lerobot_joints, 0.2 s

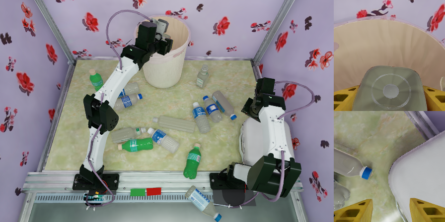R joints -13 70 63 -60 9 20, 260 -396 172, 34 -25 -91, -58 -81 1, 37. L joints -29 129 137 -32 -3 -1, 562 4 319, 82 -40 -40, -44 -90 -1, 53. Camera -165 0 946, 49 -1 -87, -1 -100 1
{"right_j1.pos": -13.1, "right_j2.pos": 69.9, "right_j3.pos": 63.0, "right_j4.pos": -59.8, "right_j5.pos": 9.5, "right_j6.pos": 20.2, "right_grip.pos": 39, "left_j1.pos": -28.9, "left_j2.pos": 128.6, "left_j3.pos": 137.4, "left_j4.pos": -32.1, "left_j5.pos": -2.6, "left_j6.pos": -0.7, "left_grip.pos": 57}

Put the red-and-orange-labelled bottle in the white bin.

{"right_j1.pos": -13.1, "right_j2.pos": 69.9, "right_j3.pos": 63.0, "right_j4.pos": -59.8, "right_j5.pos": 9.5, "right_j6.pos": 20.2, "right_grip.pos": 39, "left_j1.pos": -28.8, "left_j2.pos": 128.0, "left_j3.pos": 136.8, "left_j4.pos": -28.9, "left_j5.pos": -3.3, "left_j6.pos": -1.2, "left_grip.pos": 45}
